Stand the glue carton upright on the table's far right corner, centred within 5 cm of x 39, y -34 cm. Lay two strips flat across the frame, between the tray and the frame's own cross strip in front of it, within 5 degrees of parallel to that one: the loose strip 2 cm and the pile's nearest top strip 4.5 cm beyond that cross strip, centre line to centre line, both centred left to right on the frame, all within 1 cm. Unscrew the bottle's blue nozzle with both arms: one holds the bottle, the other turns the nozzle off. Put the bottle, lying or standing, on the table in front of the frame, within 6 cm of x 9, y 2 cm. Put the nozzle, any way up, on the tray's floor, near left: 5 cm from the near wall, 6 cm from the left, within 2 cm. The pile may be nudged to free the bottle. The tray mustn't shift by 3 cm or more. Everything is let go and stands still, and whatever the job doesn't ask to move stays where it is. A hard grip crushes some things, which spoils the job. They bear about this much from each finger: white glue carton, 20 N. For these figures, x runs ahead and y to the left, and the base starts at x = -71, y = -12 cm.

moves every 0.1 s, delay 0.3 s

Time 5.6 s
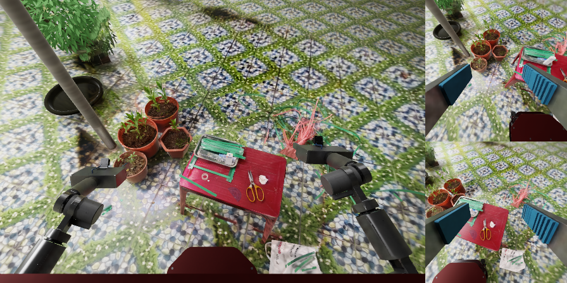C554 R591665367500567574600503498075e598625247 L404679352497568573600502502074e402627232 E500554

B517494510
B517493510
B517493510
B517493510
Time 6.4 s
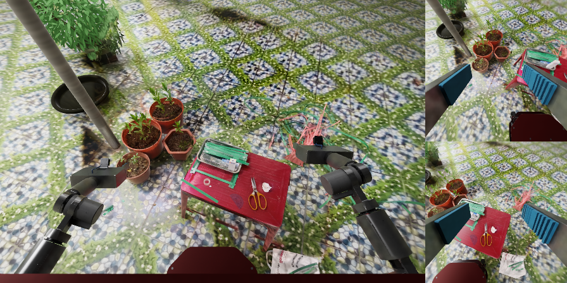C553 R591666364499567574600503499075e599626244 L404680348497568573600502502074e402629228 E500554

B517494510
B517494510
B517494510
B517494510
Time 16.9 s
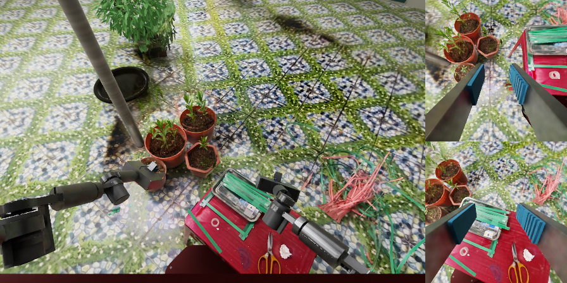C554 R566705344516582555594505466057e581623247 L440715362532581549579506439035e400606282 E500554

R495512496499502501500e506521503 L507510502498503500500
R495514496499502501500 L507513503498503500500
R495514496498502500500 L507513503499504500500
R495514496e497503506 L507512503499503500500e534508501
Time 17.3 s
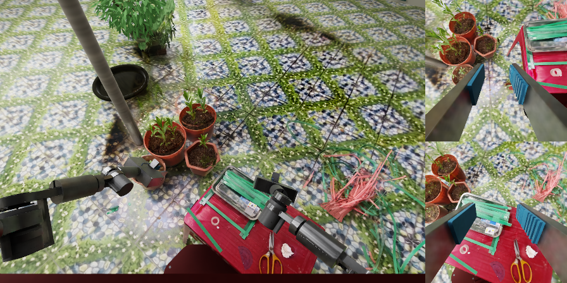C555 R564706341516583553593505464057e581626245 L444715361533582546576505435035e402608282 E500554

R495512497499502500500 L510510502498502499500e525511501
R495512497 L512512500498503499500
R495512497499501501500 L506511503499503500500
R496513497499502501500 L506511502499503500500
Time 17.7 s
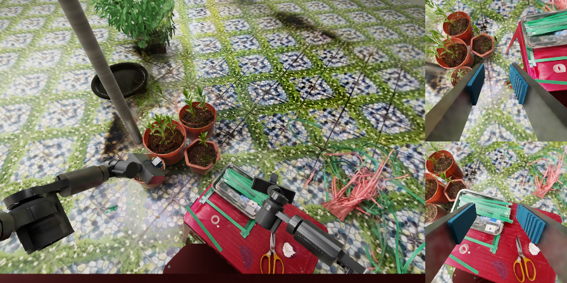C554 R561703344518584551592504461057e580624251 L447711368536583542571505430035e406605289 E500554

R496514496499502500500e503519506 L507511502499504501500
R495514496498502500500e504520507 L507512503499504501500
R496514497 L507512503499504501500
R495514497499502500500 L507512503499504501500
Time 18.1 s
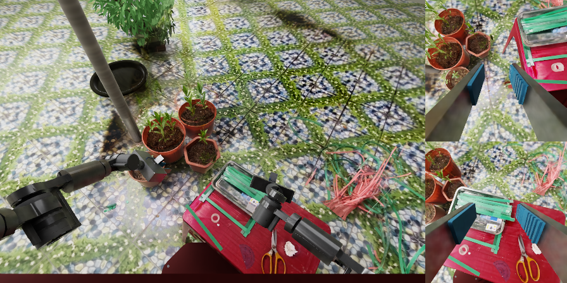C554 R551705342519585549591504458057e570628251 L442713369538584539567504426035e400607291 E500554

R496515496499502501500 L508512503499504500500
R495514497499502501500 L508513502499503500500
R496513497e502511508 L506511502499503500500
R496512497498501500500e505513509 L506510502499504501500e521504507
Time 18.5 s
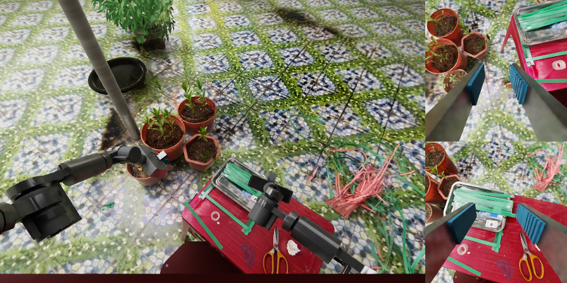C553 R558697342519586547590504456057e580622254 L453704370539585535563504422035e410599294 E500554

R498513498498502500500 L511509503498502500500
R497514498 L509512503499504500500
R496515497499502500500 L507513502499504500500
R496515497 L507513503499504501500
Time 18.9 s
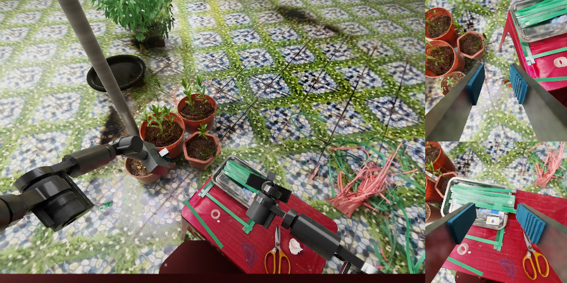C554 R555697338520587544589503454057e579624254 L454703368540586532559503419035e413598293 E500554

R495515497498501501500e503522508 L507512503499504501500
R496515497498502501500e505521510 L507512503499504500500
R498513498 L506511502499503500500
R498512499499501500500 L506510502499503501500
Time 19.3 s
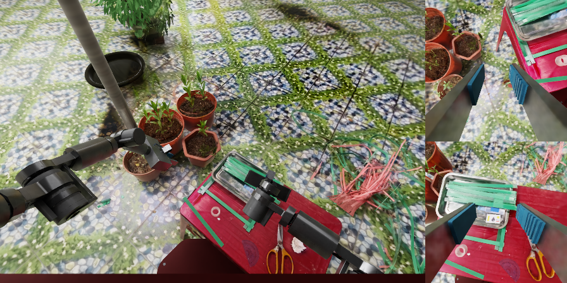C554 R554692334521589542587503451057e579624252 L459697367541587528554502416035e417594294 E500554

R498511499 L505509502499503501500
R499511499499502500500 L505509502499503500500
R499510499e504516510 L505509502
R498509500e507513510 L503508501500502500500
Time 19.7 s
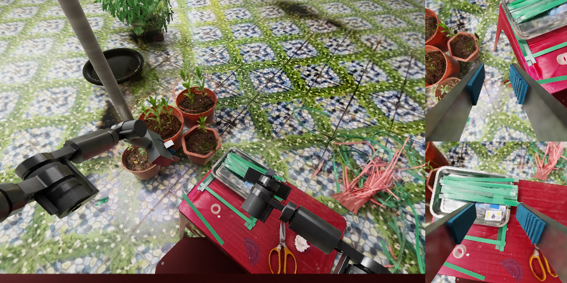C555 R553687332522589540586502449057e579622253 L462691367542587525549501413035e417590295 E500554

R499508500499501500500 L503506501499502501500
R500507499 L503506501e507507503
R500507499 L503506501500502500500e506506502
R499505500e504511507 L503504501
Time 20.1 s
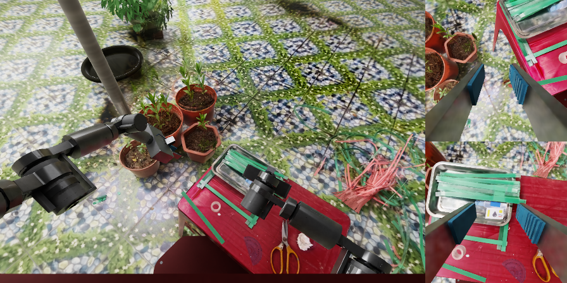C554 R549683333522590538585501448057e576620258 L459686369542588523547501412035e414588296 E500554

R499506500e505509508 L502504501
R500505500499501500500 L501505501500502501500e509499502
R500504500 L502504501e509501504
R500505500 L504503501
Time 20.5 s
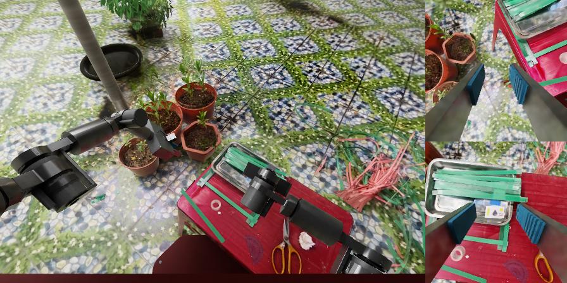C554 R548677332522590538585501447057e576616259 L460679369542588522545501411035e413582297 E500554

R499504499 L503503501499501500500
R499504499e505508508 L502503501
R499505500500501500500e506509510 L502505501499501500500
R500504500 L502503501
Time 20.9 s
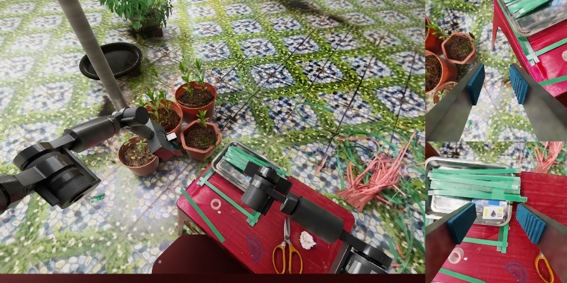C554 R550679334523590537584501446057e578619263 L463682371542588521543500410035e417585300 E500554

R500506500 L502504501500502500500
R500504500499501500500 L502503501
R499505500 L501505501
L501502500
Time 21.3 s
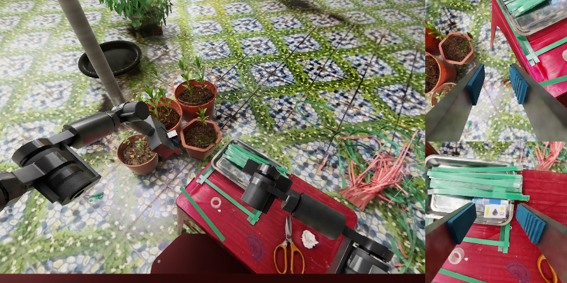C554 R552677333522590537584501446057e582619264 L466680370542589519542500409035e421584299 E500554

Re504503503
Re504501503
hold
hold
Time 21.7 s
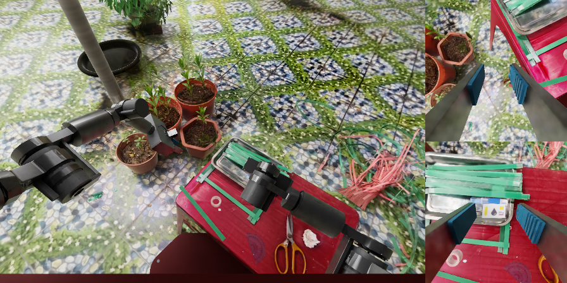C554 R551674333523591536584501445057e581616265 L466677371542589519541500409035e420581300 E500554

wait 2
R500506501
R500512502
R501514502
R500513502
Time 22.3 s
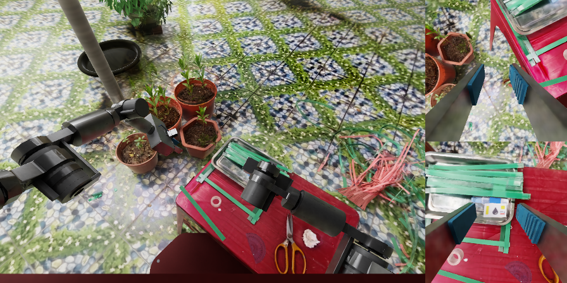C554 R551675333523591536584500445057e581616265 L466677371542589519541500409035e420581300 E500554

R500513501
R500513501e505500502
R500514500e505499503
R501514500
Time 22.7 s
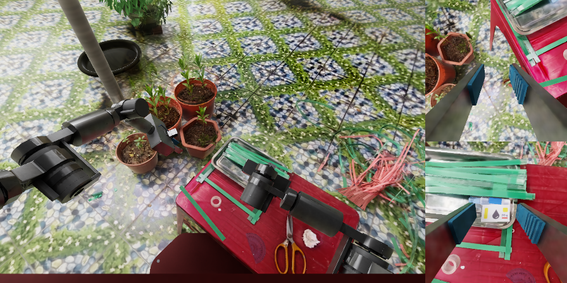C554 R551680335523590536583500445057e581616265 L466677371542589519541500409035e420581300 E500554

R500512501
R500506500500500500495
R500501500500500500495
R500500500500500501495
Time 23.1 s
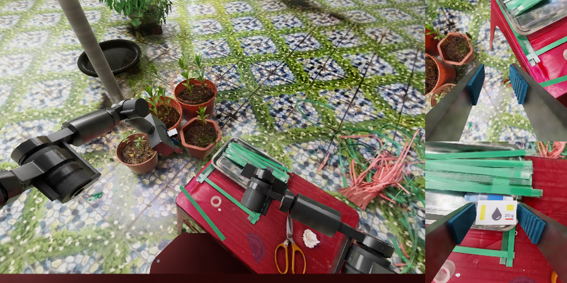C554 R552686335523590536583500445057e582616265 L466677371542589519541500409035e420581300 E500554

R500500500500500500495
R500501500500500500495
R500500500500500500495
R500500500500500500495
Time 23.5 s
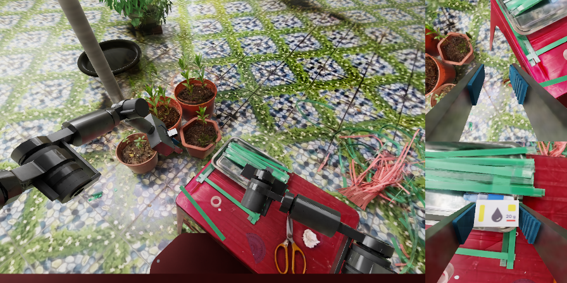C554 R551686335523591536584501445050e582616265 L466677371542589519541500409035e420581300 E500554

R500501500500500500495
R500501500500500500495
R500500500500500500495
R500500500500500500495
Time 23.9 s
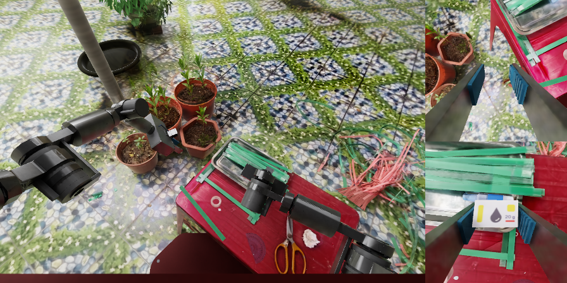C554 R551686335523591536584501445044e582616265 L466677371542589519541500409035e420581300 E500554

R500500500500500500495
hold
hold
R500501500500500500508
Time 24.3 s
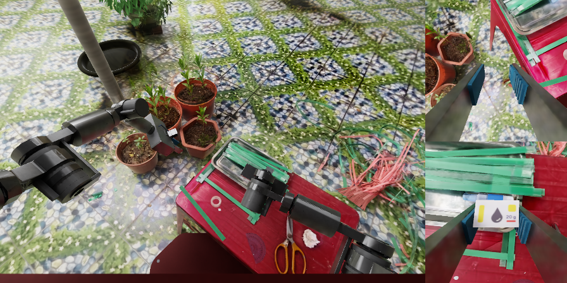C554 R551686335523591536584501445039e582616265 L466677371542589519541500409035e420581300 E500554

R500482500
R500463500
R500458501
R500458500
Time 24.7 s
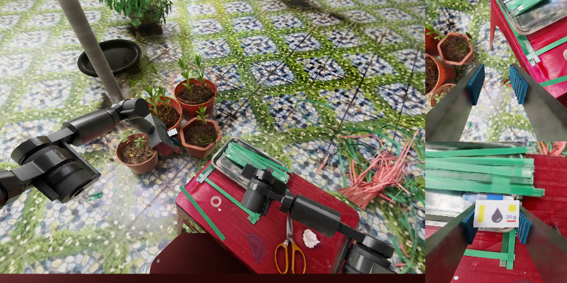C554 R551684334523591535583500445039e582616266 L466677371542589519541500409035e420581300 E500554

R500476500
R500495500
hold
hold
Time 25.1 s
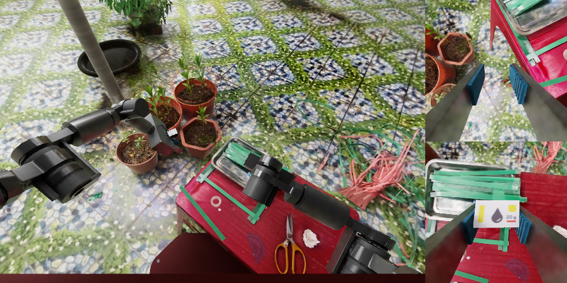C554 R551667335523590536583501445039e583614269 L466677371542589519541500409035e420581300 E500554

R504501501e504501500
R514504503501502500500e514501501
R528508504503506500500e527501501
R542511503504508500500e539500500
R552514501503509500500e548498498
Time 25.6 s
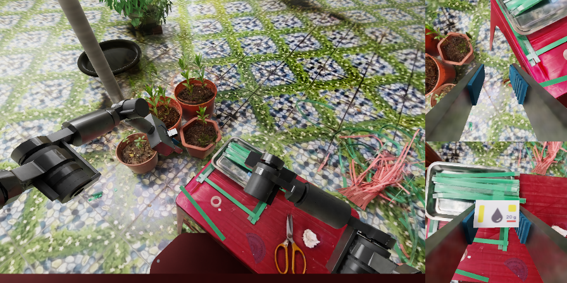C554 R554668335523590536583501444039e587614269 L466677371542589519541500409035e420581300 E500554

R561515496502510500500e554494496
R566516489502511500500e558490492
R570516481500512500500e560485488
R571515473499512500500e558481485
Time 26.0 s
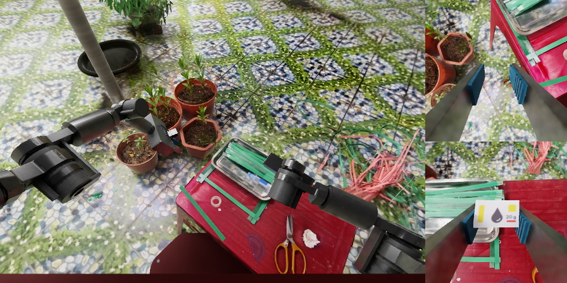C554 R575674335528589537574505433039e605612268 L466677371542589519541500409035e420581300 E500554

R569512467498513500500e554478481
R563510463497513500500e547477481
R556508462497513499500e540476481
R546505465497511500500e531479483
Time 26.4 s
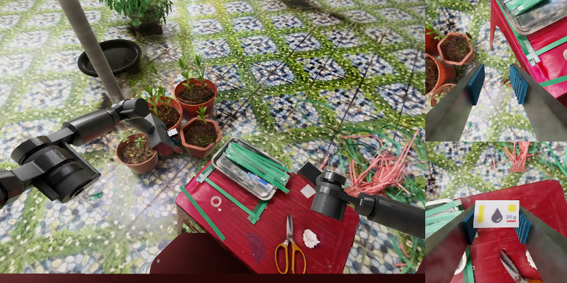C554 R604680324533589530560505420039e628605263 L466677371542589519541500409035e420581300 E500554

R533503472497508500500e523484485
R520501483498505499500e512490492
R507500494e505496497
hold
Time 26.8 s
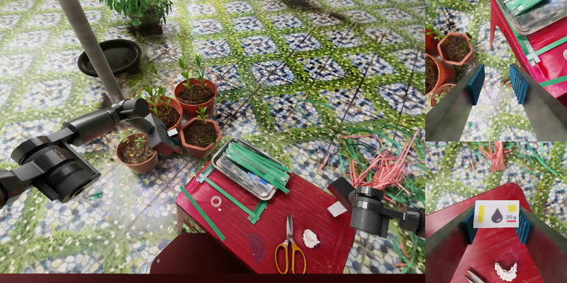C554 R625683309538590520546501411039e642597256 L466677371542589519541500409035e420581300 E500554

hold
hold
hold
R500502500
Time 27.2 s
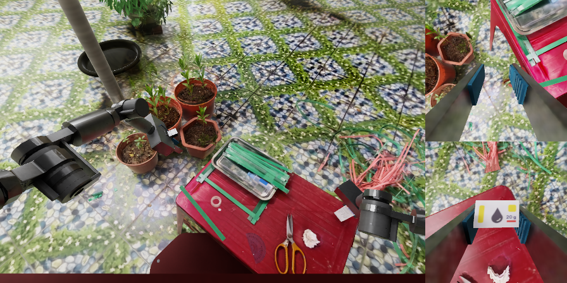C554 R626683307538591519545499411039e644596255 L466677371542589519541500409035e420581300 E500554

R500504500
R500504500
R500504500
R500504499
R500504500
R500504500
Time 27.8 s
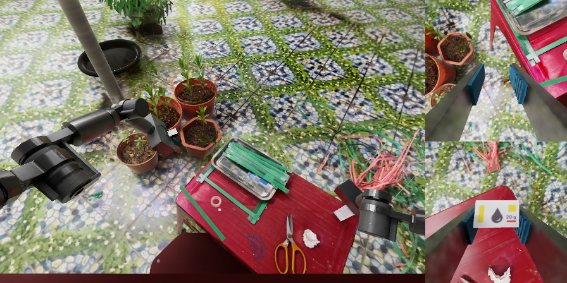C554 R626684308538591519545500411039e644596255 L466677371542589519541500409035e420581300 E500554

R500504500
R500504500
R500504500
R500504500
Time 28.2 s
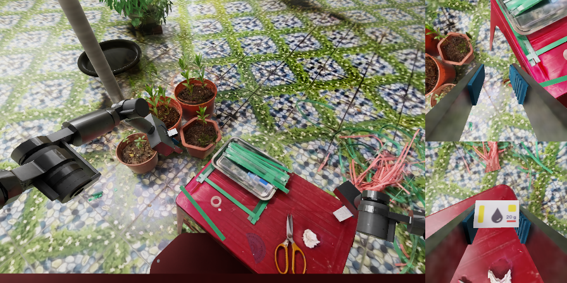C554 R626686308538591519545500411039e644596255 L466677371542589519541500409035e420581300 E500554

R500502500
R500502500
R500504500
R500503500
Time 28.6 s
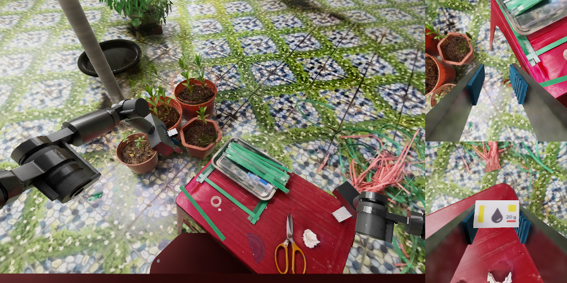C554 R626687308538591519545500411039e643597255 L466677371542589519541500409035e420581300 E500554

R500500500
hold
hold
hold
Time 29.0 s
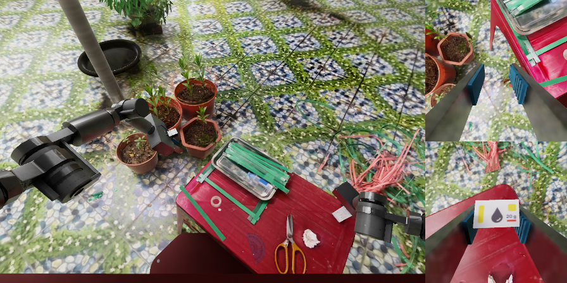C554 R626688308538590519544500410039e643597255 L466677371542589519541500409035e420581300 E500554

R500500500500500500515
R500500500500500500515
hold
hold
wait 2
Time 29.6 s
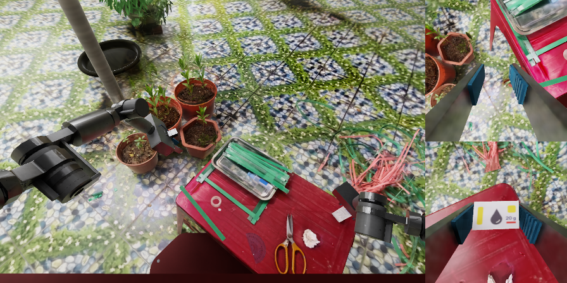C554 R626688308538590519544500410053e644596255 L466677371542589519541500409035e420581300 E500554

R500477500
R500453500
R501445502
R501445501
R501469501
R501494500
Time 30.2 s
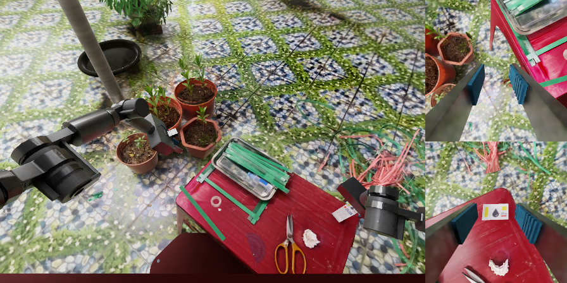C554 R625672307538591519545500411053e646593255 L466677371542589519541500409035e420581300 E500554

hold
hold
hold
hold
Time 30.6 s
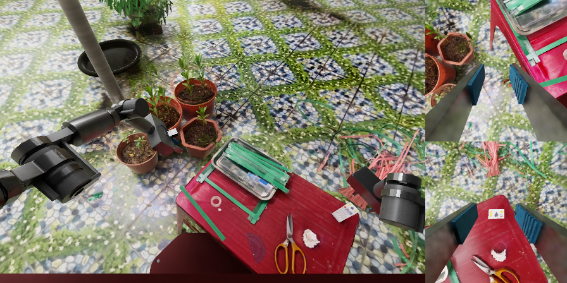C554 R626664308538591519544500410054e648590256 L466677371542589519541500409035e420581300 E500554

R498502501e499501501
R493506502501503501500e496504504
R485511503501506504500e492508507
R477516504501507505500e487511510
R469520505501509506500e482514514
R462523506502511507500e478516516
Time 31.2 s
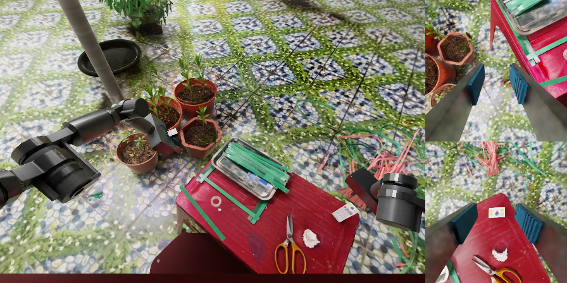C554 R623666308537591518541502409054e645592258 L466676371542589519541500409035e420581300 E500554

R455525505502513508500e473517517
R449526503501515508500e469518518
R444526502501516508500e464518518
R439526500501517509500e461518516
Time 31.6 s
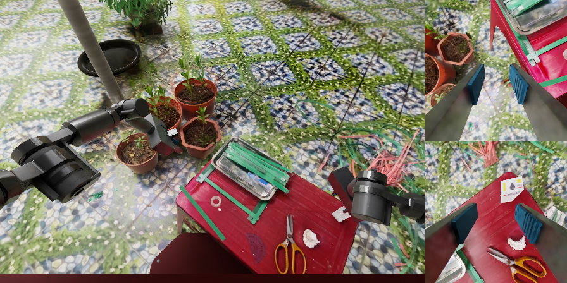C554 R607676311530594515523508403054e636598264 L466676371542589519541500409035e420581300 E500554

R435524498501518509500e458517514
R432521495501518508500e455515513
R429519493500518508500e452512511
R429516491500519507500e450510509
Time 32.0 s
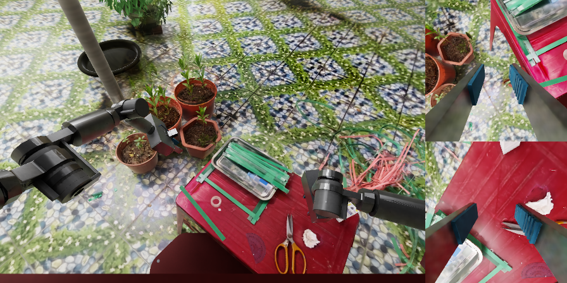C554 R582687311521597509494511401054e620605271 L466676371542589519541500409035e420581300 E500554

R430512488500519507500e451507505
R432508486500518507500e452505502
R435505485499517506500e453502500
R438502484499516505500e454500499
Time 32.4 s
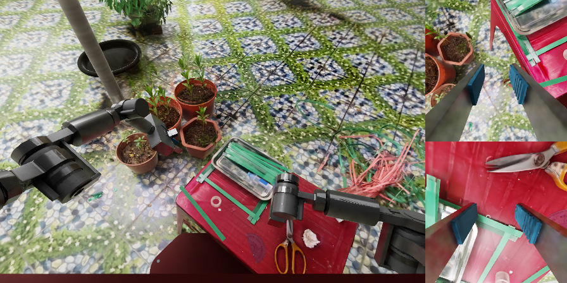C554 R552694307512599505463509407054e599609274 L466676371542589519541500409035e420581300 E500554

R442499483500515504500e458498497
R449498484500514504500e463497495
R455497485499513504500e468496494
R462496486499511503500e472495495
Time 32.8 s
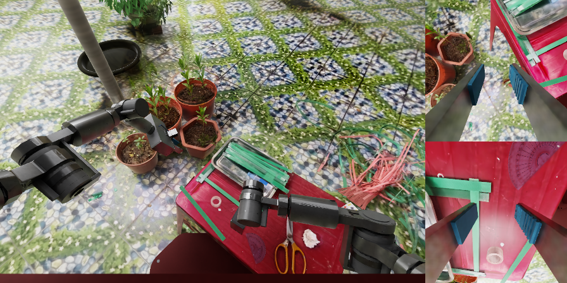C554 R525695301505600502439505421054e580610274 L466676371542589519541500409035e420581300 E500554

R470495489500508502500e478496495
R478496492500506502500e485497496
R488498495500503501500e492498498
R496499499e497499499
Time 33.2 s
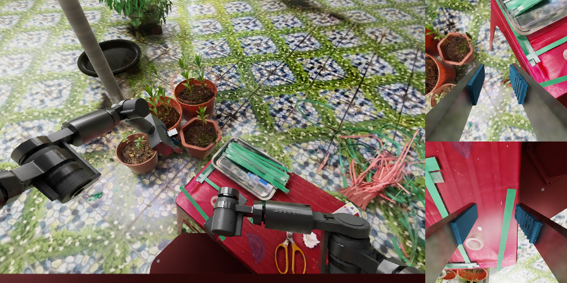C554 R509694295501600501427501432054e568608272 L466676371542589519541500409035e420581300 E500554

hold
hold
hold
hold
